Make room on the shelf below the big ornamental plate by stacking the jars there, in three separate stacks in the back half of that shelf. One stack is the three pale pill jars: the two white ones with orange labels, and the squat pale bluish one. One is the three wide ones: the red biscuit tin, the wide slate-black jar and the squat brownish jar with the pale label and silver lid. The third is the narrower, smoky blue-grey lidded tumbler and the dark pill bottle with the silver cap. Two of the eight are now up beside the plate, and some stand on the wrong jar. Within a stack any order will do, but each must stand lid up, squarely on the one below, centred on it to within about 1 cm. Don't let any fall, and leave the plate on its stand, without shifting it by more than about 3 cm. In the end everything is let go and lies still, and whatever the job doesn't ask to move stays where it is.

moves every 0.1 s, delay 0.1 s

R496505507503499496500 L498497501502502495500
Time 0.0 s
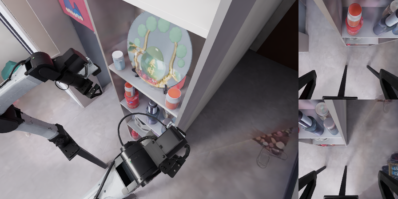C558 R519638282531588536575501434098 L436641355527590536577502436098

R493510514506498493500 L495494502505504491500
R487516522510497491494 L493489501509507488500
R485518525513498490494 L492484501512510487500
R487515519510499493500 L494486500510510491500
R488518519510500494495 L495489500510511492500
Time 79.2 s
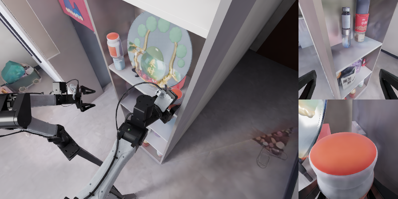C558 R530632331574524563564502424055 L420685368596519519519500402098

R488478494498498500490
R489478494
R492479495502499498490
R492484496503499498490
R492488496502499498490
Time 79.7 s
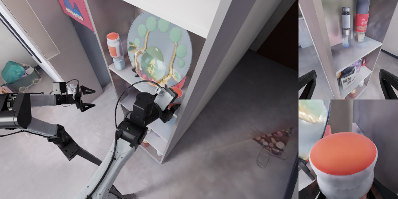C558 R530630330573527563565500424055 L420685368596519519519500402098

R492488496502499499490
R492488497502499499490
R493489498503499499490
R496492499
R499497499
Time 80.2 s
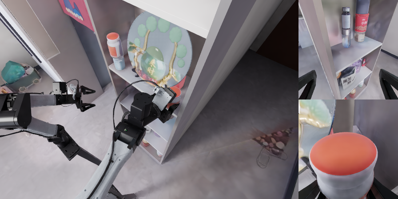C558 R528627329573526564566501425055 L420685368596519519519500402098

hold
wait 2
R488506497499499501490
R475512494497497501490
R464513490497496501490
R461519487496497502490
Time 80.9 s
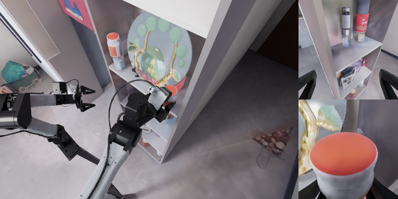C558 R522625329570524567569501428055 L420685368596519519519500402098

R464521489496498502490
R466528494497499502490
R467533497497499502490
R470536499498499502490
R476541502497500501490
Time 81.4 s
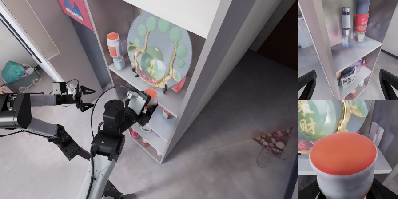C558 R504628328564523574575501434055 L420685368596519519519500402098

R481546504496500501490
R483552507494500501490
R489547505494501502490
R491550508493501501490
R491555511493500501490
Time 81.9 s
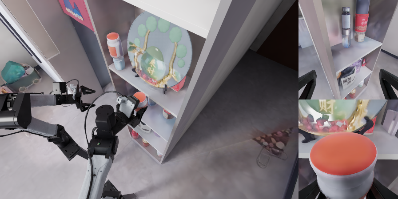C558 R495637331560522577578502438055 L420685368596519519519500402098

R489562514492499501490
R492555509491500501490
R492553511492499501490
R492551514494498501490
R490559517493496502490
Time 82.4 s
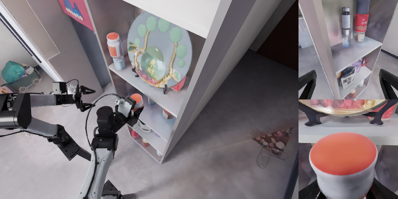C558 R490649337557522579581502441055 L420685368596519519519500402098

R492555511491496502490
R492554513492496502490
R492551518495495501490
R491556520493495501490
R497558523492496501490
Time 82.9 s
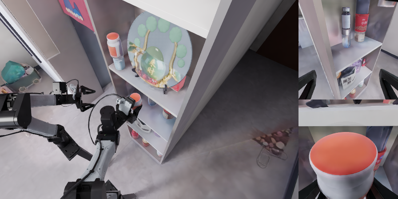C558 R487661346555521581582503443055 L420685368596519519519500402098

R502550527494496501490
R505541528496497500490
R505536531497496500490
R507533532498496500490
R507537531496496500490
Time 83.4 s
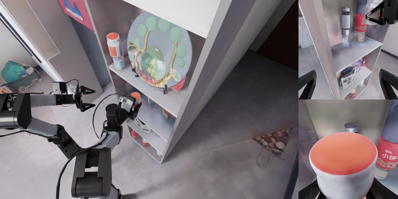C558 R486675358551522583585504447055 L420685368596519519519500402098

R506541532495496500490
R506540533496495499490
R507538532497495499490
R508540531496495499490
R508540532496495499490
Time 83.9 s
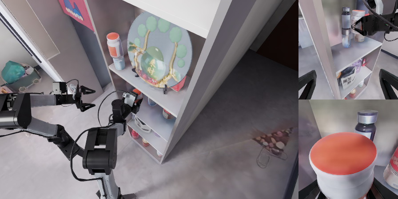C558 R486686372547522586587503451055 L420685368596519519519500402098

R508539532496495499490
R508540531496495500490
R509541531496496500490
R509542530495496500490
R509545530495496500490
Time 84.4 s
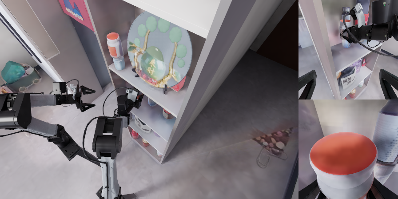C558 R487696386543522588590503456055 L420685368596519519519500402098

R509547529494495499490
R510548527494495499490
R509541515494497500490
R508538512495497500490
R507534513496497500490
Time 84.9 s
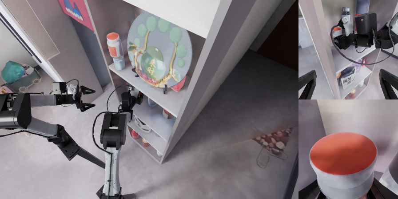C558 R488706398539522590592503460055 L420685368596519519519500402098

R507535513496497500490
R508537509495498499490
R509536505495499499490
R509534502495499500490
R508532500495499500490
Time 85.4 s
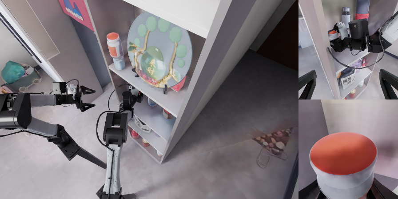C558 R487711405537520591593503462055 L420685368596519519519500402098

R508532499495499500490
R509533499495499500490
R508534498495499500490
R508532497495499500490
R509528496495500500490
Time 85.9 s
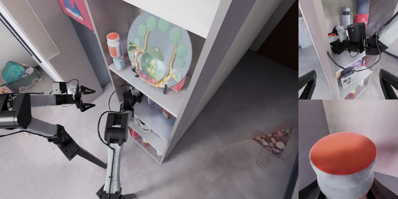C558 R487715406536521591593503463055 L420685368596519519519500402098

R509524496496500500490
R509522496496500500490
R509523496496500500490
R509524496495500500490
R508521495496500500490
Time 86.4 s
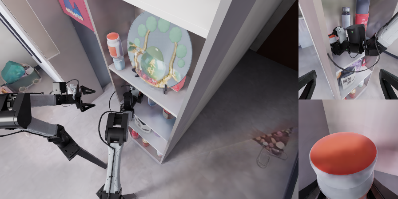C558 R487717406536521591593503463055 L420685368596519519519500402098

R506513497
R502505499
hold
hold
hold
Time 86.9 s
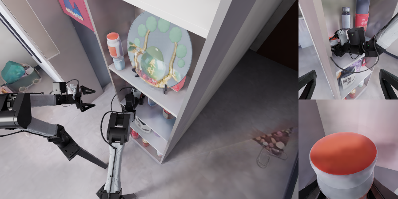C558 R489721405536524590593502463055 L420685368596519519519500402098

hold
R499502500
R500504500
R500507501
R500509501
R500506501501500499526
R500502501501500499526
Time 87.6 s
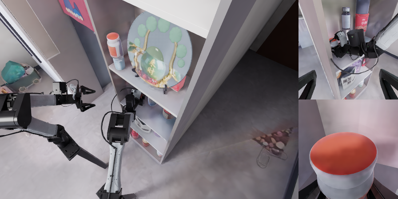C558 R489723405536524590593502463059 L420685368596519519519500402098

R500501500501500500516
R500502499
R499502499
R499503499
R491494490
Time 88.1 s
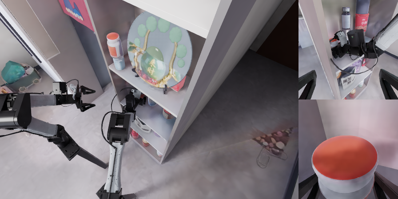C558 R489723406536523591593502463079 L420685368596519519519500402098

R483484482501501499500
R481483474
R480470476
R478448477504503499500
R478437475505504499500
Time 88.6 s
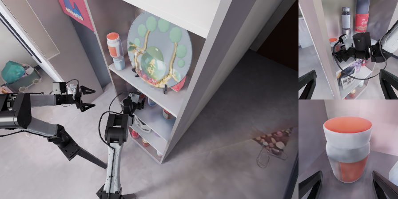C558 R485725397535526590593500464079 L420685368596519519519500402098

R477428474506506499500
R476425473505507499500
R477425472505508500500
R478426471505508500500
R480426471506509500500
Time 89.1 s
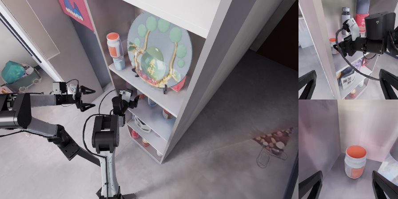C558 R475702388538522590592498461079 L420685368596519519519500402098

R480427470506509500500
R481428470506509500500
R481429469506509500500
R482426469507509500500
R483424469507509500500
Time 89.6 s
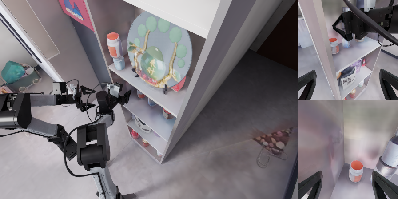C558 R465676381544518588590498456079 L420685368596519519519500402098

R484421471508508501500
R485415475510508501500
R491431482511507502500
R493430483510506502500
R494432482507506501500
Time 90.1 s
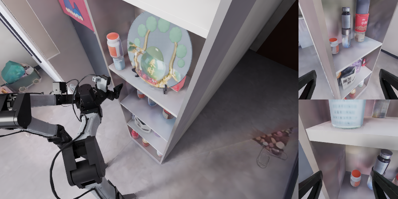C558 R458653374549512586587498451079 L420685368596519519519500402098

R494431486507504501500
R496428488508503501500
R502445491507503501500
R504462493506503500500
R505475495504502500500
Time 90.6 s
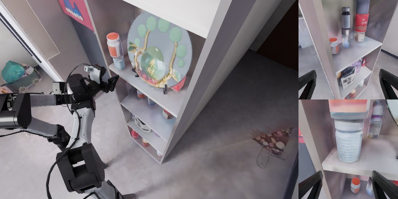C558 R456635374551509586586500449079 L420685368596519519519500402098

R506479496502502500500
R506481498
R506484498
R506489498
R505493497
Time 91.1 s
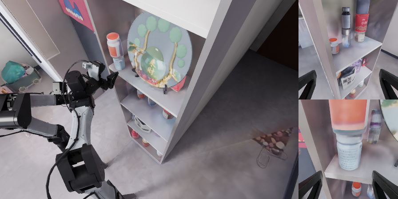C558 R456631375551508586586501449079 L420685368596519519519500402098

R504494497
R504494497
R503494497
R503494497
R503494497
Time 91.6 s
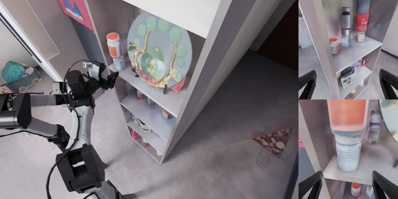C558 R457631375551508586586501449079 L420685368596519519519500402098

R503495497
R502495497
R502495497
R501495498
R501495498
R501495498
R501496498
R501496498
R501496498
R500497499
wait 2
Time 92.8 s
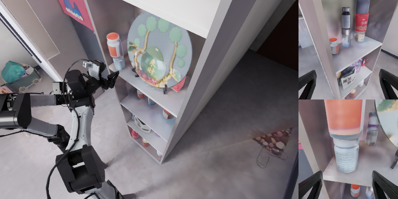C558 R458629374552507585585501448079 L420685368596519519519500402098

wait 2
R507503513500500500491
R515506525500500500491
R515510528
R511523532495498499500
R506528535494496498500
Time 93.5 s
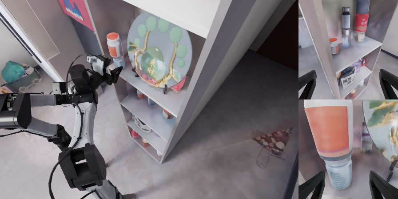C558 R464624377555504583583505445071 L420685368596519519519500402098

R504524533495496499500
R504523529496496499500
R501522523496496499500
R500523520495496499500
R498523517495497499468
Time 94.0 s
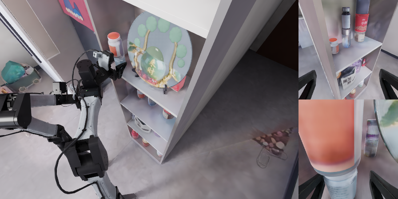C558 R467625385555504584584504445071 L420685368596519519519500402098

R497523514496497499468
R497524512496498499485
R497525512495498499489
R497525512495498499489
R497525512495498499489
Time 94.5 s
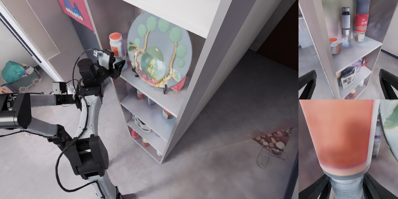C558 R467625386554504584584504446051 L420685368596519519519500402098

R496512508495498499490
R494498505495498499490
R494498503496498499490
R495499502
R495500502
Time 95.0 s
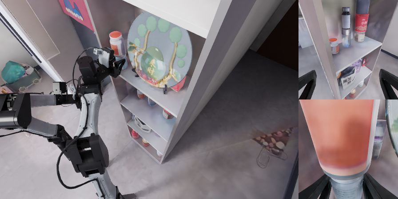C558 R467624388554507584584501446051 L420685368596519519519500402098

R495500502
R495500502
R496500501
R496500501
R497500501
R498500501
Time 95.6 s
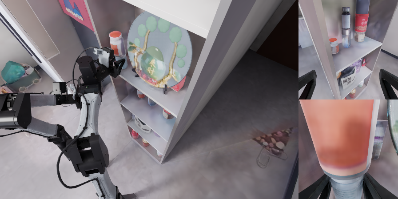C558 R467624388553507584584501446051 L420685368596519519519500402098

hold
hold
hold
hold
R500500500500500501518
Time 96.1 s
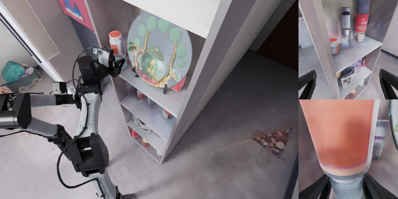C558 R467624388553507585585501447051 L420685368596519519519500402098

R500500500500500500518
R500499500500500500512
R501498498
R502500500
R503504501
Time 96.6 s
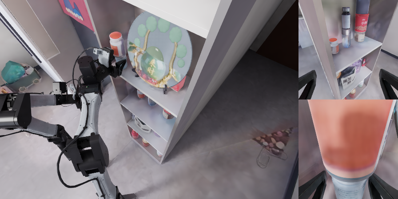C558 R467625389552508585585500448067 L420685368596519519519500402098

R504506502500500500500
R503510503
R504512503499499500500
R506513504499498500500
R508513505499497500500
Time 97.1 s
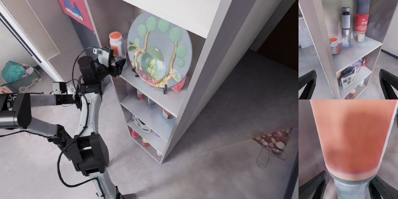C558 R466625389551506586586502449067 L420685368596519519519500402098

R508515504498498499500
R506515503497499499500
R504516501496500499500
R504515501496500499500
R504514500496501499500
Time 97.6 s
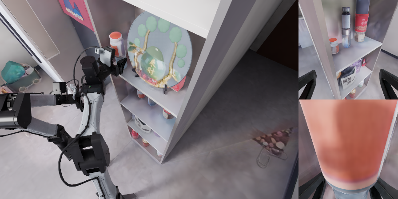C558 R467624391548505587587503451067 L420685368596519519519500402098

R504514500497501499500
R504514500497501499500
R504509500
R503502500
R501499499
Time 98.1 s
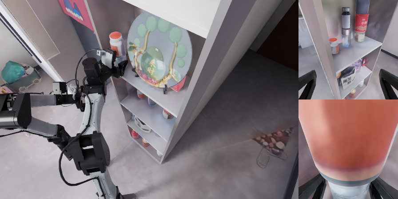C558 R468628391549508587587501451067 L420685368596519519519500402098

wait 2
R500498499
R500497499
R500498499
R500498499
R500498499
R500498499
R500498499
R500498499
R500497499
R500497499
R500497499
R500497499
R500497499
R500497500
R500497500
R500497500500500500471
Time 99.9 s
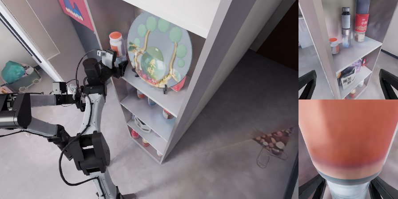C558 R468629391549508587587501451067 L420685368596519519519500402098

R500497500500500500471
R500497500500500500487
R500497500501500500488
R500497500501500500488
R500497500500500500488
R497487496
R494477492
